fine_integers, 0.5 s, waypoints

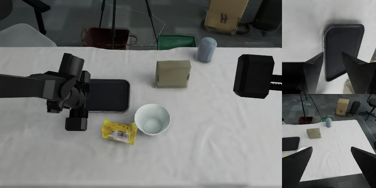R 355 -252 359, 76 0 -65, 0 -100 -1, 86. L 472 193 49, 46 -2 -89, 89 8 46, 40. Camera 74 -39 629, 62 7 -78, 10 -99 0
35509,-25215,35869,-28486,82,-13140,8559,47236,19299,4869,18713,20067,4280,3964

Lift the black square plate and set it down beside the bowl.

35505,-25215,35845,-28478,97,-13146,8559,47471,18474,1980,18708,20075,4252,4036
